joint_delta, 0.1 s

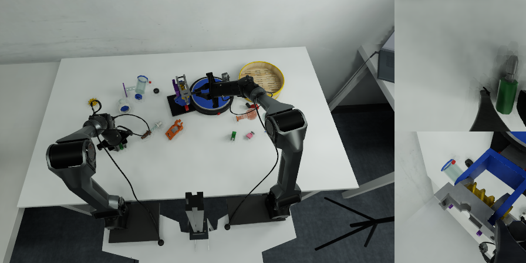R joints 12 117 -81 77 46 19, 453 -34 141, 33 80 -50, -68 -16 -71, 16. L joints 6 99 -49 -1 43 -21, 278 321 14, 0 0 -100, 44 -90 0, 29. Camera -144 -4 924, 46 -1 -89, -6 -100 -1

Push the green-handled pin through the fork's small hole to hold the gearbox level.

R500500500500500500484 L498498503500497503497
